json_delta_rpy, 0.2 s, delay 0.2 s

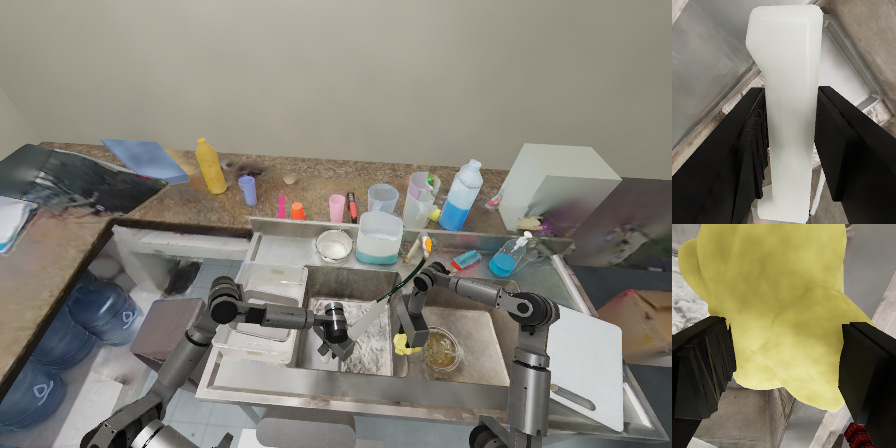R 361 -269 120, -15 -2 -99, -96 -22 15, 49. L 316 -21 96, 0 1 -100, 66 75 1, 25. Camera -64 -42 1123, 69 4 -73, 8 -100 2

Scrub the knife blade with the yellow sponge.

{"right": {"position": {"x": 15.7, "y": 6.5, "z": 9.2}, "rotation": {"roll": 2.1, "pitch": -0.6, "yaw": 7.9}, "grip": 0.09}, "left": {"grip": 0.00}}
